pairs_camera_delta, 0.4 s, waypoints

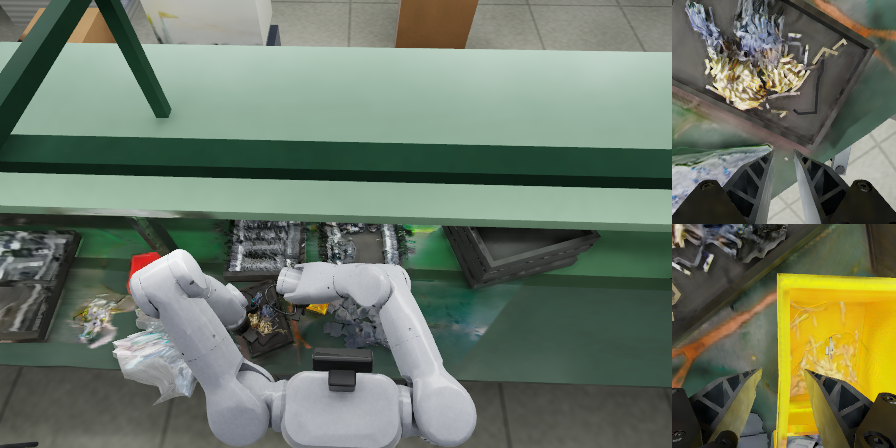R -107 277 1381, 4 42 91, 28 -88 39, 32. L -291 350 1284, 0 52 86, 75 56 -35, 15. Camera 1382, -1 -52 -86

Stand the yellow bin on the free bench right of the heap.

R: position x=-2 y=+0 z=+1 rotation rx=+0.2 ry=+0.3 rz=-0.2 grip=-32 | L: position x=+0 y=+0 z=+0 rotation rx=+0.0 ry=-0.1 rz=+0.0 grip=+1
